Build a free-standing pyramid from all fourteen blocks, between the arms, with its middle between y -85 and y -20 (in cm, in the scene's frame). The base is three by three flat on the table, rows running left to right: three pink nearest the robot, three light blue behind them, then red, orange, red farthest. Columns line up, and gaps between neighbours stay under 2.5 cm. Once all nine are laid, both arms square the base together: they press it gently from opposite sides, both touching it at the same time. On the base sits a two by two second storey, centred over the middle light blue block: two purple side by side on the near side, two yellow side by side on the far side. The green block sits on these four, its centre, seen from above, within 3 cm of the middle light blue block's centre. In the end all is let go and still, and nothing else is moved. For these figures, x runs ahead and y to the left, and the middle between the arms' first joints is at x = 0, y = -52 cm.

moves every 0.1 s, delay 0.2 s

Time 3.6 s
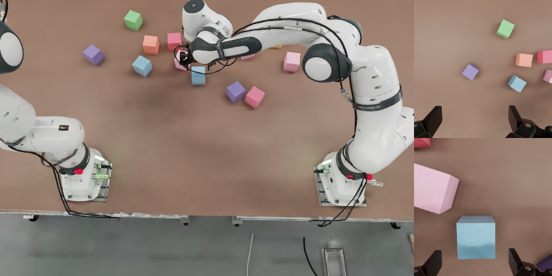C569 R489771434500600498600500500086e585663376 L376677468500600501600500500086e371625349

R498498503
R498498503
R498498503
R498498503
R498498503
R499499502
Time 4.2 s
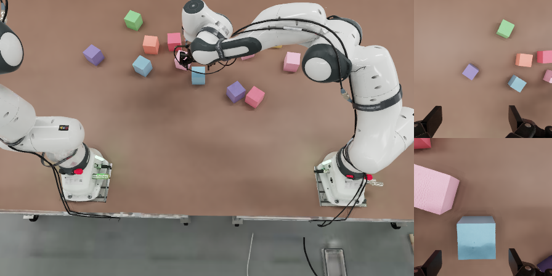C569 R489771434500600499600500500086e585663376 L376677468500600501600500500086e371625349

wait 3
R502505501500499500500 L503500501
R503510502 L505500502
R503520501 L520506508502503500500
R502529501 L534512513503505499500
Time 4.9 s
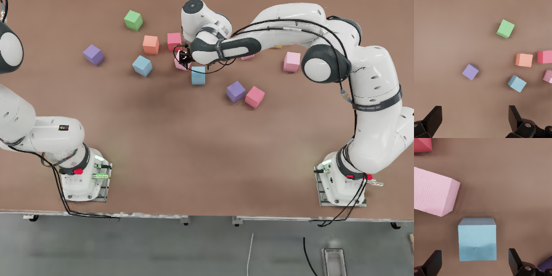C569 R488771435500600500600500500086e584663376 L376677468500600501600500500086e371625349

R502532499 L553527521505507499500
R501532498 L567540525506508498500
R501524498 L574551527507509498500
R501516498 L577557527507509498500
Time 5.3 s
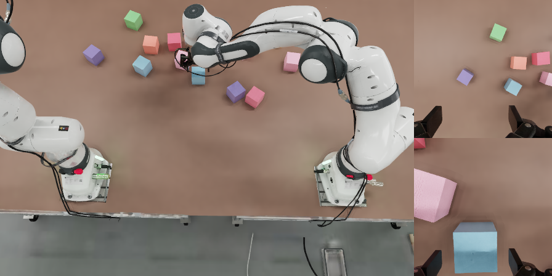C569 R489778435500600500600500500086e583666377 L386681471501600504600499494086e372626350

R501508499500499500460 L575559526507509497500
R501502500500499500460 L573558526507509498500
R500500500500499500460 L572557527507509498500
R500499500500499500471 L571556528507509499500
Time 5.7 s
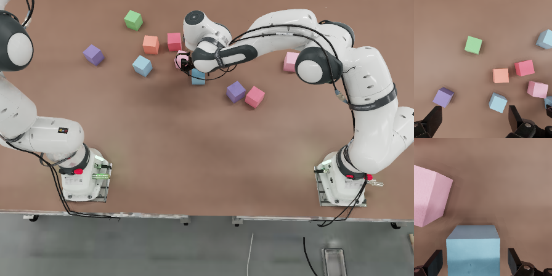C569 R489784435500600500600500500076e582668378 L409697480504599511599497483086e376627356

R503491498500499500486 L571556529508509499500
R505482497500499500486 L570556530508509500500
R507455493500499500486 L571555531508509500500
R509428490 L572554533508509500500
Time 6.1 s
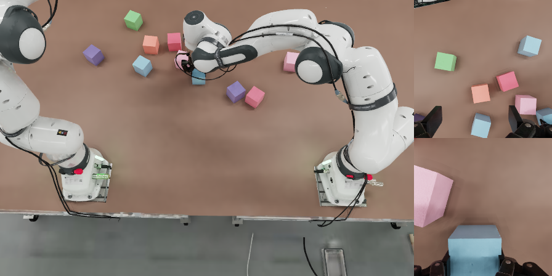C569 R489784435500600500600500500054e583668378 L432715487509598517596495473086e381631365

R520413472 L574552536508509500500
R530409453 L575552538508509499500
R545434429496501499490 L576553539508509499500
R558461413496501499490 L576554540509510499500
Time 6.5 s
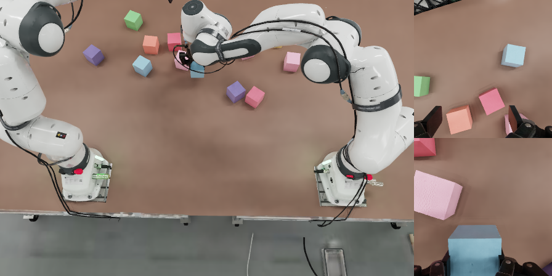C569 R488767435499600503600501501054e585660374 L454732493512597522593497463086e388640377

R568485404496502498490 L572552539508509499500
R571497402497502499490 L568551538508508499500
R573501402 L552543533507505499500
R574499404 L537536529506504500500
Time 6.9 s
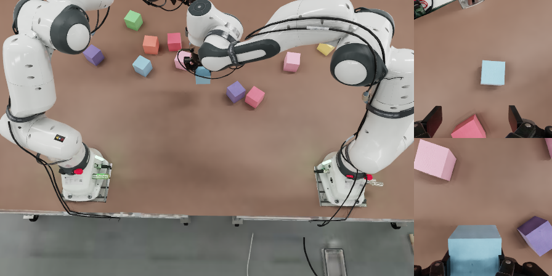C569 R496754414500600501600500501054e595643362 L476749500517595527588497453086e397654389

R571496411 L520529522505502500500
R568495419 L509523517504500501500
R556497439 L503520513504500501500
R545500457501503501490 L501520510503500501500
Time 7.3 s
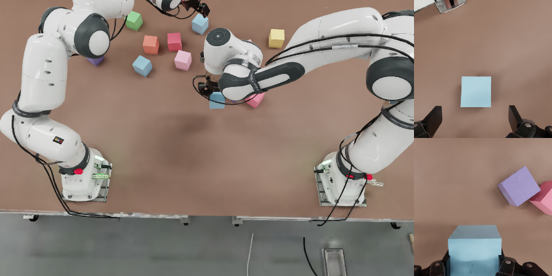C569 R510755386501600499600499501054e606631347 L487763505520594528586497449086e404667395

R531508476501503501490 L501515508503500501500
R521516487 L502511507503500501500
R513523493 L502505507503500501500
R510526495 L502501507503500502500
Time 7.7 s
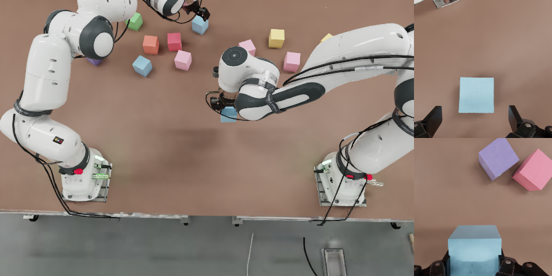C569 R520756374501600501600499501054e613626336 L487769506520594529586497449086e405671397

R507524496 L502498507503500502500
R506521498 L502497507503500502500
R506514499 L501498506503500502500
R506509499 L501499506503500502500
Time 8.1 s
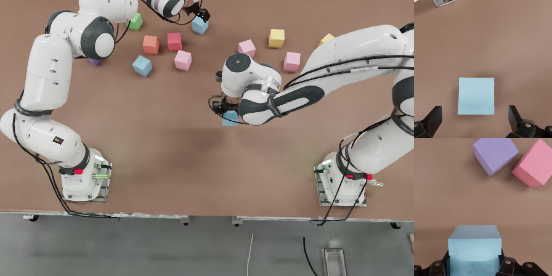C569 R522761372500600500600500499054e612626337 L488770506520593529586497449086e405672397

R506505500 L500499506503499501500
R506503501 L500499506
R506502501 L501499506
R507502501 L501499505
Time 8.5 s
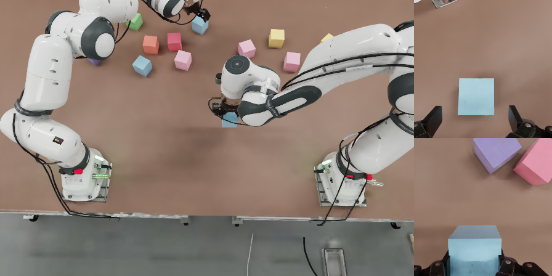C569 R521764372500600499600500499054e611627339 L488770506520593530586498448086e405672397

R507502501 L501499504
R507502501 L501499504
R507502501 L501499504
R507502501 L501499504
R506502501 L501499504
R506502501 L501499504
R504501501 L501499503
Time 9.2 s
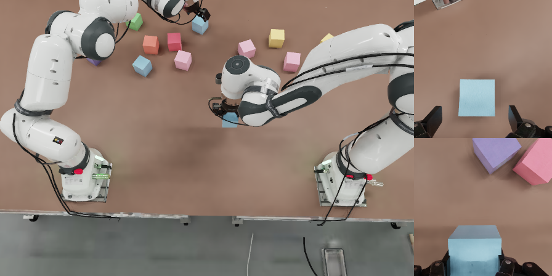C569 R522764372500600499600500499054e611627339 L488770507520593530586498449086e406672397

R503499501 L500500502
R503499501 L500500502
R502499501 L499500503
R502499501 L500500502
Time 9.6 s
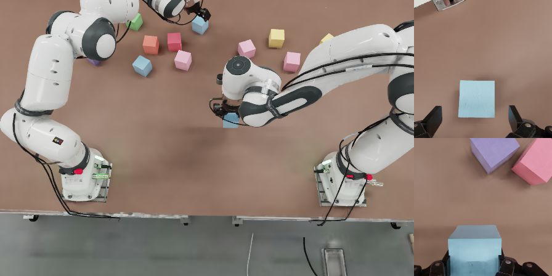C569 R523765372500600499600500499054e611627339 L488770507520593532586499449086e406672397

R502499501 L500499502
R503499501 L500499502
R503499501 L500499502
R502499501 L500499502
R502498501 L500499502
R502498500
R502498500
R502498500
R502498500
R502498500
R502498500
R502498500
R502498500
R501498500
R500503501 L500505501499501501500
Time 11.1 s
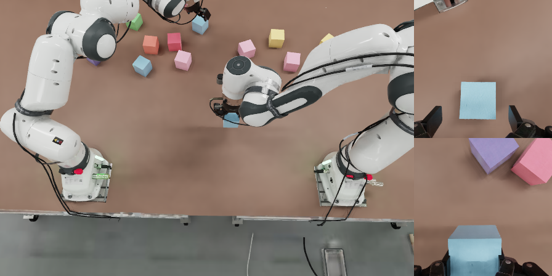C569 R523765372500600499600500499054e611627339 L488770508519593532586499449086e406672397

R499507502 L501510502
R498518502 L502520504
R497528501 L503529506
R496538500 L504532507
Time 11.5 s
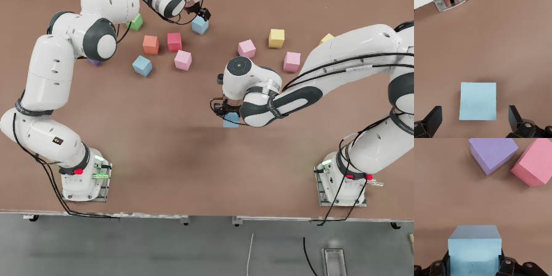C569 R523765373500600501600500499054e611627339 L488771508519593532586500449086e406674398

R494546499 L504531508
R493546500497500499490 L504523507
R492543500497500499490 L504515507
R492535499497500499490 L503506506501502500460
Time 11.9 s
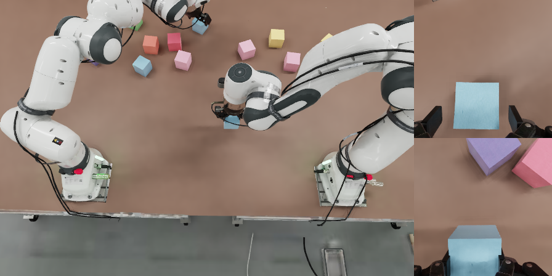C569 R524771373500600503600500499054e609628342 L489779509519593531586500449086e408679399

R490528499 L502501504501502500460
R489519499 L500498503501502500460
R489513500 L500497502501502500470
R490509500499500500514 L498490499501502500485
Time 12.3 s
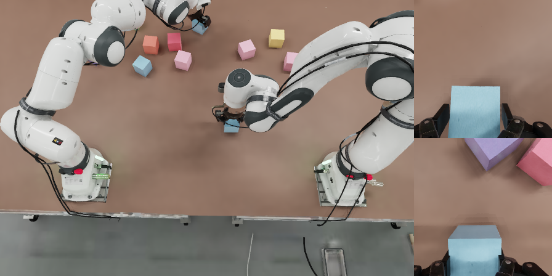C569 R524780373500600501600500499054e604632349 L490783510519593531586499450070e409684400

R491508500499500500514 L497482496500502500487
R493507499499500499514 L497455492500501500487
R495506499499500499506 L496429488500501500487
R498497499 L498415468499499501490
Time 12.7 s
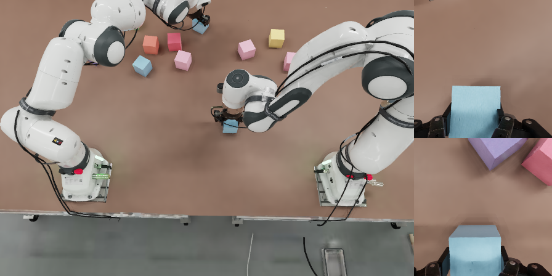C569 R523782373499600501600501500065e602633350 L490781511519593532586500449053e409683400

R501488498 L498412447497497501490
R502462498 L499437419496494502490
R503435498 L499464400495492502490
R511429507 L495488389495491503490
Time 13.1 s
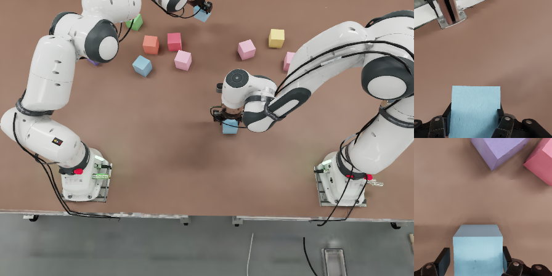C569 R522781373499600501600501499068e603632349 L493759508520591536587500451053e408671395

R519433516 L492500388497490503490
R538456533500500499518 L490502389498490502490
R552479546499501499518 L489500391499489501490
R564496559497503499516 L488497392499490501490
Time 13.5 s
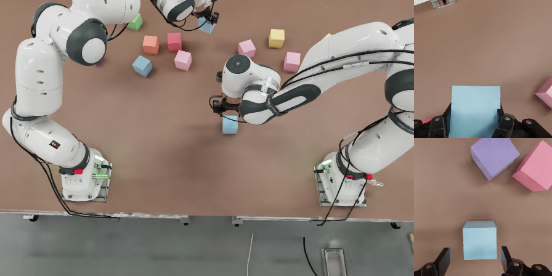C569 R523763376500600502600500498068e611627340 L499753481516593534591499459053e408653381

R571503566496503500500 L488494393499490501490
R571502568496503500500 L489493394499490501490
R569500567497503501500 L489493396500490500490
R567498566498503502500 L488495397500490501490
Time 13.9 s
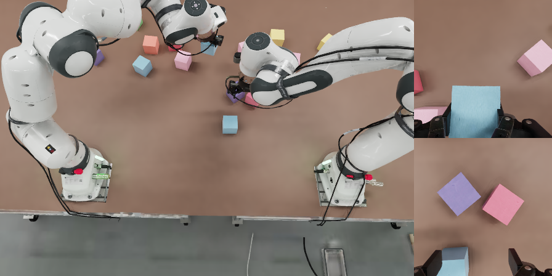C569 R541760395502600502600498494085e618625337 L501754452512593535595499470053e408642367

R566497565498503502500 L487495398500489501490
R566497565499502502500 L487495399499489502490
R565498566499502502500 L488494400499490502490
R563498568498502502500 L489494401500490502490
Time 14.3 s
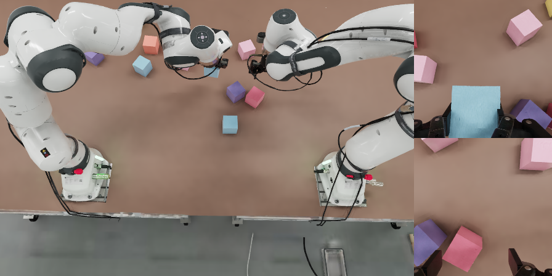C569 R563761417502600501599498489085e621625341 L504754423509593537598498481053e405635355

R561500571498502502500 L489494403500490502490
R556504569497501501500 L489495410500491502490
R552507566496501501500 L488495417500492502490
R537512551496500501500 L486498438500494502490
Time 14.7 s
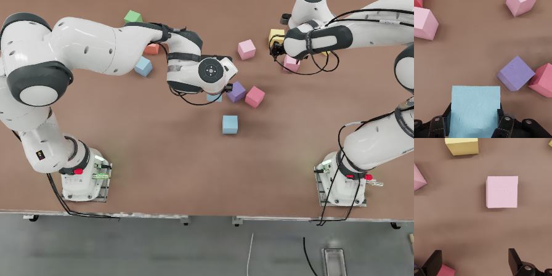C569 R585758436501600503599500484085e625625345 L506754394505593536600498492053e404632346

R525515538496499501500 L485501456500495502490
R510521521496498500500 L483509477500497502490
R501526510496497500500 L482517490
R498529505497497501500 L482523496
